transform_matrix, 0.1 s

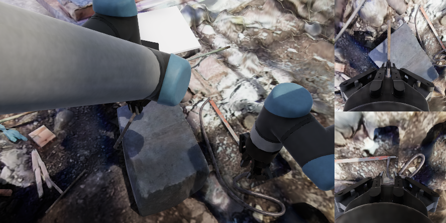R 295 -183 57, 11 -1 -99, -99 -4 -11, 28. L 479 77 189, 6 -6 -100, -61 -80 1, 9. Camera -18 139 682, 67 -20 -72, -29 -96 0
right matrix: 0.042 -0.993 0.114 0.295 -0.999 -0.043 -0.007 -0.183 0.012 -0.114 -0.993 0.057; gripper: 0.028
left matrix: 0.793 -0.606 0.065 0.479 -0.603 -0.796 -0.062 0.077 0.089 0.010 -0.996 0.189; gripper: 0.009

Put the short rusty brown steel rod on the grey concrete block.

right matrix: 0.040 -0.993 0.114 0.294 -0.999 -0.041 -0.007 -0.183 0.012 -0.113 -0.993 0.056
left matrix: 0.809 -0.584 0.067 0.474 -0.581 -0.812 -0.060 0.065 0.089 0.010 -0.996 0.188; gripper: 0.000
